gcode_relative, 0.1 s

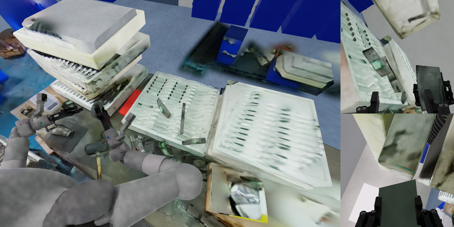R 438 -44 288, 84 50 24, 34 -12 -93, 40. L 457 103 248, 45 -89 5, -43 -17 88, 59. Camera 30 -406 888, 53 0 -85, 1 -100 1

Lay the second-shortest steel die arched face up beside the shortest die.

T1 G91 G1 X0.0 Y0.0 Z0.0 A0.0 B0.0 C0.0 S0.0
T2 G91 G1 X-9.6 Y-15.0 Z7.9 A-4.2 B0.9 C-0.7 S64.4
